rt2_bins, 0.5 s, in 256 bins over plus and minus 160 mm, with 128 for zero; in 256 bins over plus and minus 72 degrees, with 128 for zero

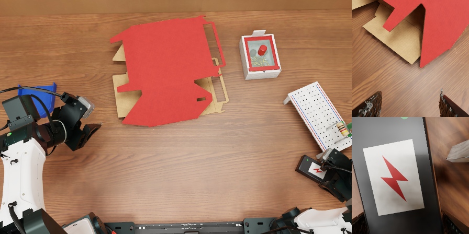R 139 -420 15, 19 23 -95, 72 -69 -2, 58. L 297 261 143, 50 -50 -71, -70 -72 1, 53. Camera 29 36 910, 33 -1 -94, -3 -100 0

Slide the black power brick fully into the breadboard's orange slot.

0 102 83 140 128 128 92 212 128 128 128 128 128 128 113
